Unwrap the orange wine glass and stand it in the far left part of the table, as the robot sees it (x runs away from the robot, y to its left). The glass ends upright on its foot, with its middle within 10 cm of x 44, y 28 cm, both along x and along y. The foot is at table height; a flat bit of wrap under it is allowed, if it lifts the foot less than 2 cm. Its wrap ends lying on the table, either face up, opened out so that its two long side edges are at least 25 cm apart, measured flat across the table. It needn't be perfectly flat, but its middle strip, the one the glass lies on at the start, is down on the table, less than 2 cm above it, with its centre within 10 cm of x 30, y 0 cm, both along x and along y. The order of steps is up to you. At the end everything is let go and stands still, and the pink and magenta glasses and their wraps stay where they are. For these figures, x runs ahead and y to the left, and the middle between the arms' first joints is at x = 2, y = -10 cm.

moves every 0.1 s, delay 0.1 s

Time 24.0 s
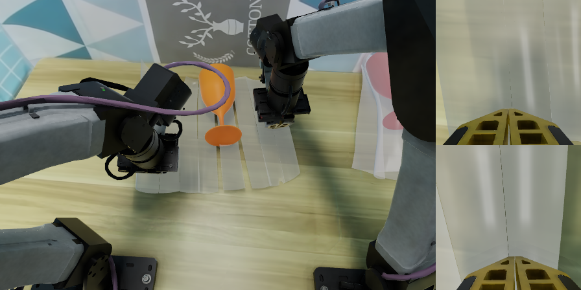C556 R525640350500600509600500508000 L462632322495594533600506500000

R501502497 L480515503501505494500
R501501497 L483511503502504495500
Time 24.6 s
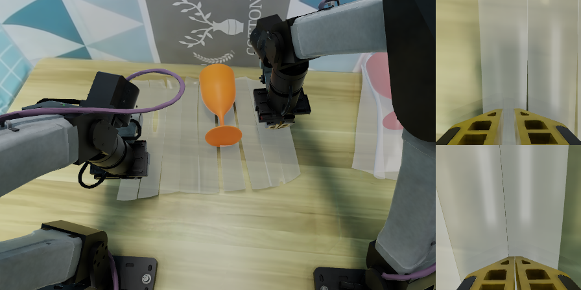C556 R525640349500600508600499508003 L448636323496595531600503504006

R512454495501501499509 L511461523500508498520
R510442502508501502500 L526454532499507498516
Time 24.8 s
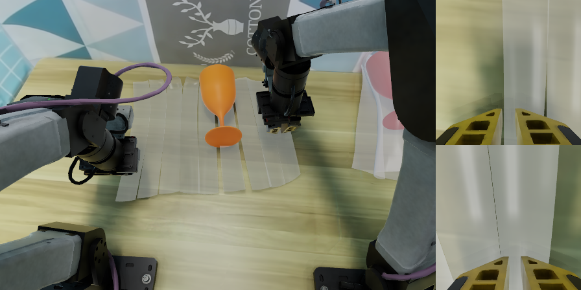C556 R528638343504600498600496507007 L448631327497595532600503500017

R506439508514501504526 L534464530496504498525
R505443509516501504521 L535474524493502498517
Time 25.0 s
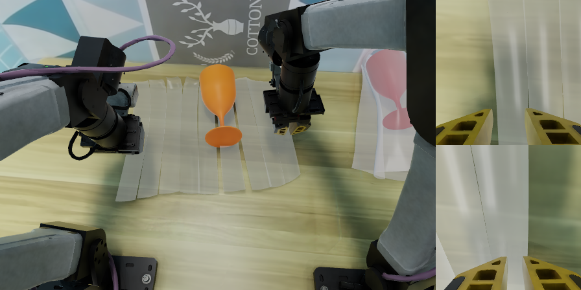C556 R531631341504600499600496506022 L453624334500595532600502495033

R504452508516501504511 L532481519492499499509
R506458506516502503521 L531481519493498499517
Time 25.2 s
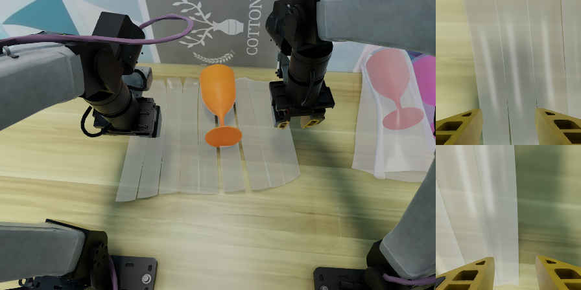C556 R532624340503600502600497505032 L459621338500596527600502494042

R507460504515502502521 L532480520494498499517
R509461503515503502511 L531480521494497499509
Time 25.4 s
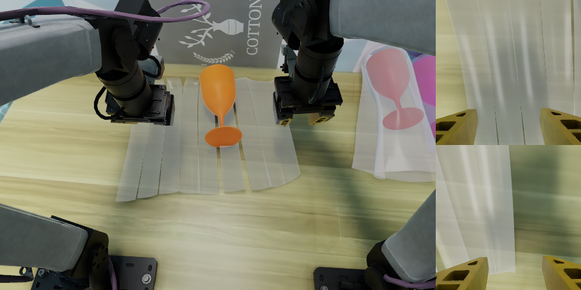C556 R533620337502600504600498505052 L464618342501597524600501493058

R509461503516503502522 L532481521493497500516
R510461502516504502521 L532482520493498500516
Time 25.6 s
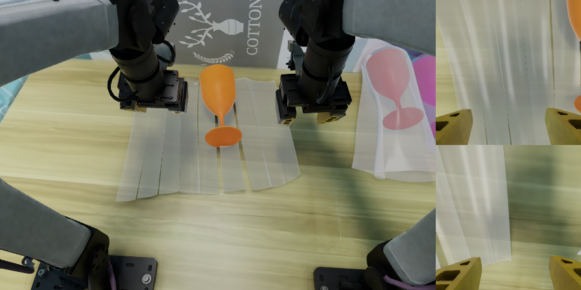C556 R535616335502600507600498504063 L469615347501598522600501494065

R510461502516504501511 L532482519493498500509
R510461503516504501521 L533486517492498500510
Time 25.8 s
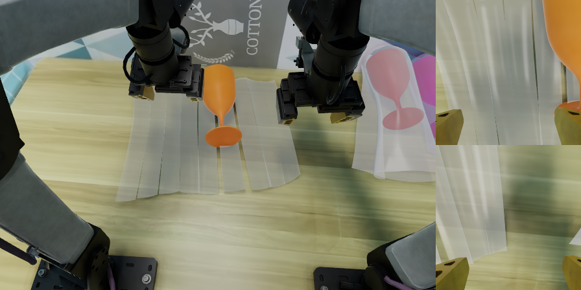C556 R537612332502600509600498503073 L475613352501598520600501493073

R511462502516504501521 L535490515492498500510
R511463502515505501511 L536494512491499501505
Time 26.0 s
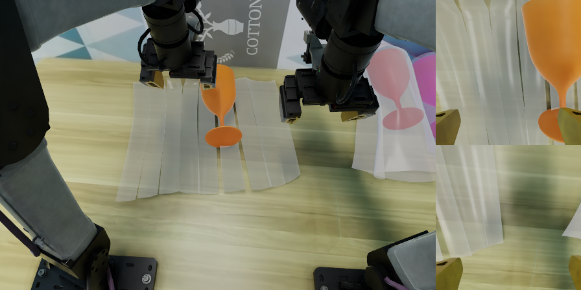C556 R539608330502599512600498501094 L481610356500598518600501494082

R507470507514504501500 L537497510491499500506
R503477512513503501500 L538498510490499500506
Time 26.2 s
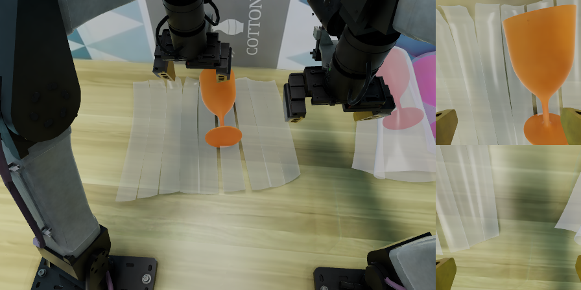C556 R541605327503599513600497500094 L487610360499599515600502493085

R499482517512502502500 L536500508491498500500
R498483520513502502500 L526501502492498500500
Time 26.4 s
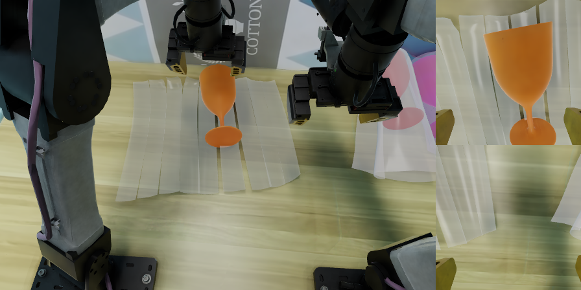C556 R541605326503599512600497500094 L493610364499599512600502493088

R498483520513502502500 L521501497492498500506
R498483521514502502500 L518500497492498500506
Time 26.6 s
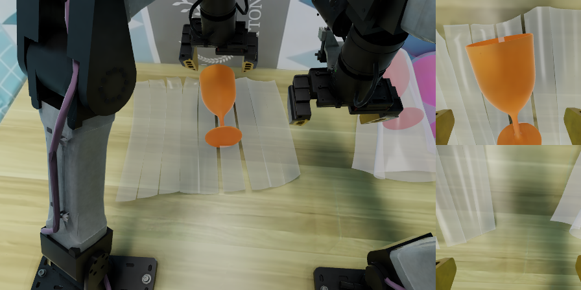C556 R541605326504599512600496500094 L497611364499600509600501493090

R497483520513502502500 L519499500494499500500
R497485518511501502500 L518502499494499500500
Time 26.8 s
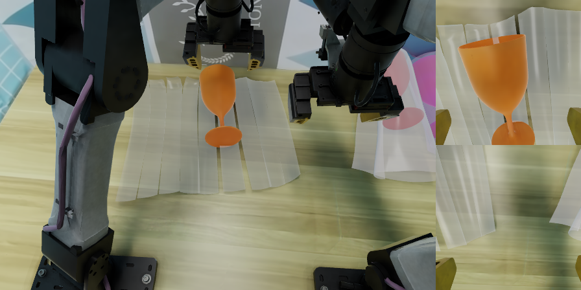C556 R541603328503599516600497499094 L499610367499600509600501494093

R497489515508501502500 L515502495494500500500
R498495509504500501500 L512502495494499500500
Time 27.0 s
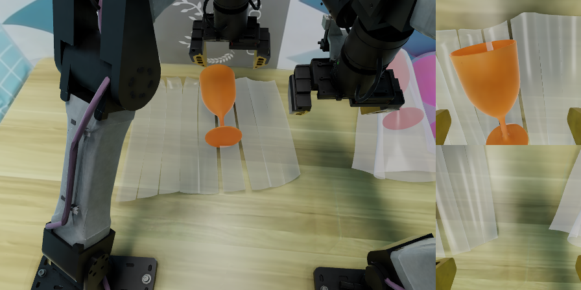C556 R541601330502598522600498498094 L502610367499600507600502494093

R499499504 L511501495495499500500
L510501496495499500500
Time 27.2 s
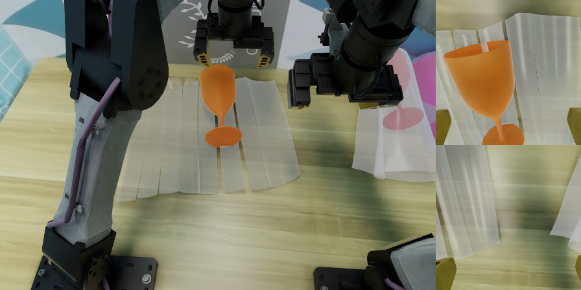C556 R541601331502597523600498498094 L503610368499600506600502494093

L511502496495500500500
L511502496495500500500
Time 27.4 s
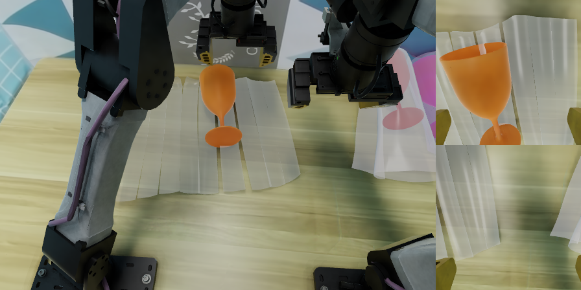C556 R541601331502597523600498498094 L504610369499600506600502494093

L508503494495500500500
L505503492495500500500
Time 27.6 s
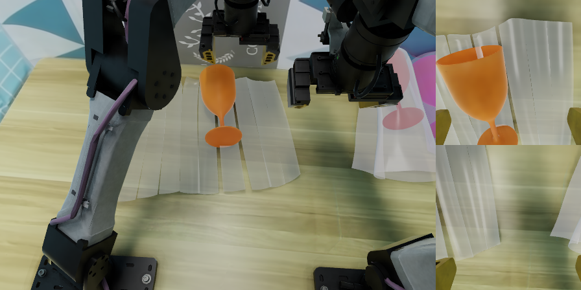C556 R541600332502597524600498498094 L506610369499600505600502494093

L503502491496499500500
L503501493497499500500
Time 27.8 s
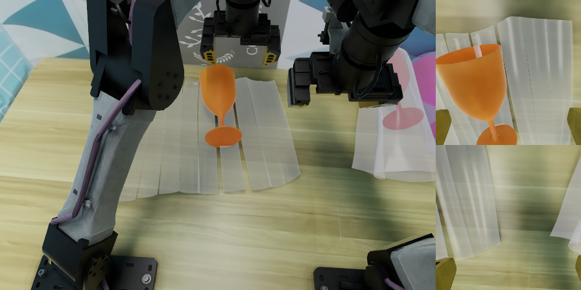C556 R541600332502597524600498498094 L505611369498600504600502494093

L504501494
L504501494
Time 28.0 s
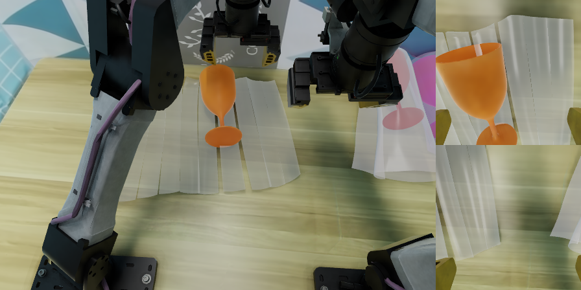C556 R541600332502597524600498498094 L505611368498600504600502494093

L504501495
L503502497
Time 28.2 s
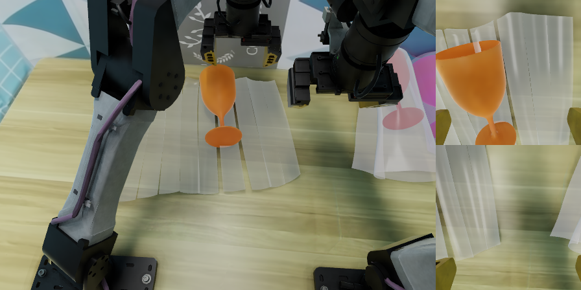C556 R541600332502597524600498498094 L506610367498600503600502494093

L501502499
hold
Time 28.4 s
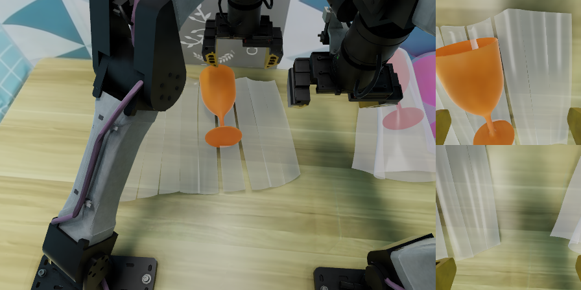C556 R541600332502597524600498498094 L506611367498600502600502495093

hold
hold
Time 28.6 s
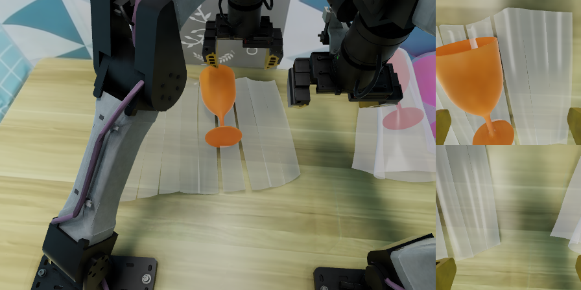C556 R541601331502597523600498498094 L506611367498600502600502495093

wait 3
L487502500499497500500
L475506498498493500500
L466508496497490500500
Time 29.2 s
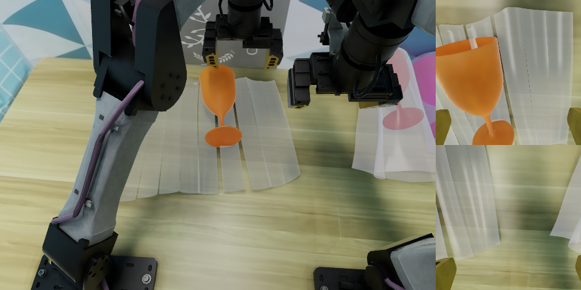C556 R541601331502597523600498498094 L505615365497600498600503495093

L461499500500487498500
L475501506503490496500
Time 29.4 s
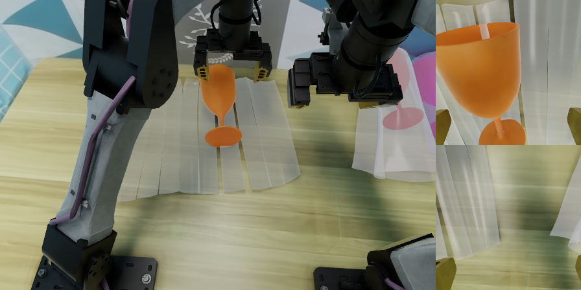C556 R541601331502597523600498498094 L498618364495600492600506502093

L489511506503494495500
L500522504501498496500
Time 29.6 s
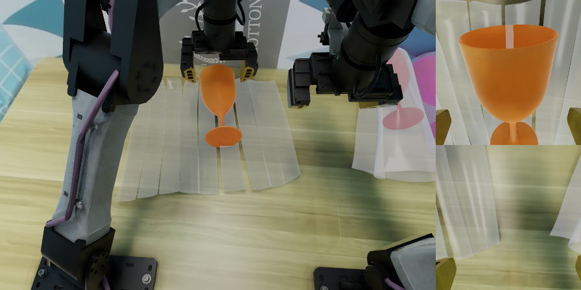C556 R541601331502597523600498498094 L493620365496600492600505507093

L503528502499500496500
L503526503499500497500
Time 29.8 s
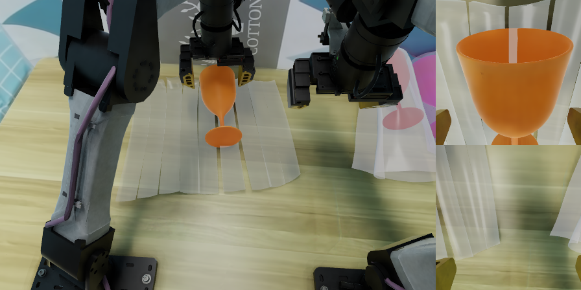C556 R541601331502597523600498498094 L494624365497600491600504507093

L502529502498500497500
L501527501
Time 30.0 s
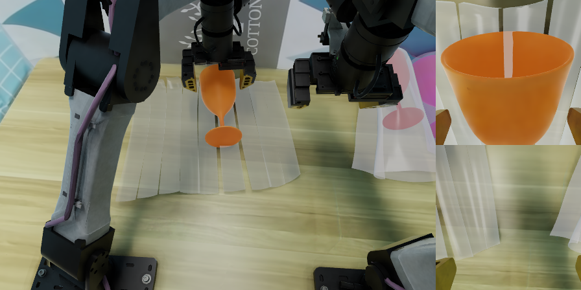C556 R541601331502597523600498498094 L495627365499600491600502507093

L499524500
L498514501499501499495
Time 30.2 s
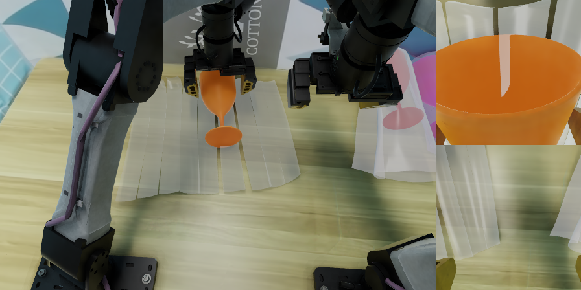C556 R541601331502597523600498498094 L495631365499599490600502507093

L498508501499501500495
L497506500499500500492
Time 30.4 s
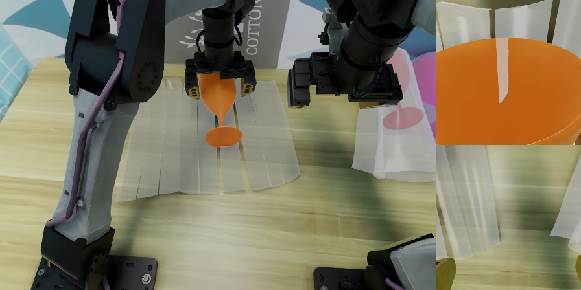C556 R541601331502597523600498498094 L495632365499599490600502507089

L497505500499500500492
L497503500500500500492
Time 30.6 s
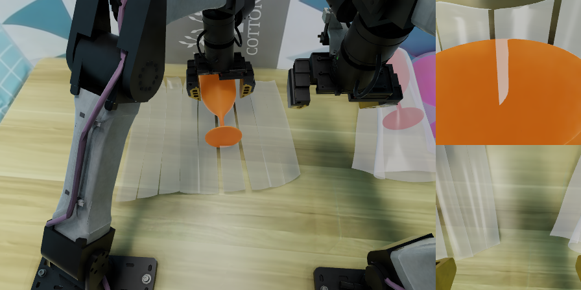C556 R541601331502597523600498498094 L495632365499599489600502507083

L497503500500501500492
L497503500500501500492
